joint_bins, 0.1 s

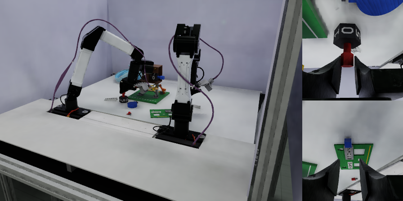R joints 10 89 60 -60 0 72, 240 -224 72, 0 1 -100, -87 -49 -1, 36. L joints -46 112 82 -71 -10 44, 242 132 61, 0 25 -97, -100 2 1, 22. Camera -878 -591 513, 84 41 -36, 44 -90 0

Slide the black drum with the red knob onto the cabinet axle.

128 128 128 128 128 128 95 133 117 126 126 138 135 16
